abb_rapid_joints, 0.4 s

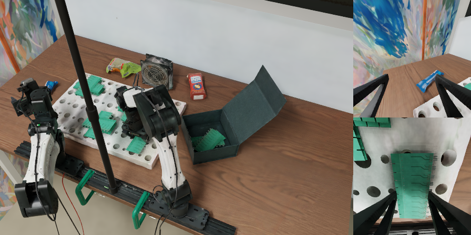R joints 54 108 70 -51 5 53, 211 8 55, 8 -5 -100, 1 -100 5, 59. L joints 32 1 3 -7 -37 1, 121 445 207, 36 93 -6, 93 -36 -6, 91. Camera -445 -429 1050, 61 26 -75, 40 -92 1
T_ROB_R: MoveAbsJ [54.1,108.2,70.1,-51.2,5.1,52.9], vmax, fine, tool0;
T_ROB_R: g_MoveTo 59.4;
T_ROB_L: MoveAbsJ [32.3,1.2,3.2,-7.2,-36.9,0.5], vmax, fine, tool0;
T_ROB_L: g_MoveTo 90.5;

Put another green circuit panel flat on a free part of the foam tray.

T_ROB_R: MoveAbsJ [54.5,108.0,69.8,-51.2,5.9,53.2], vmax, fine, tool0;
T_ROB_R: g_MoveTo 48.2;
T_ROB_L: g_MoveTo 90.8;
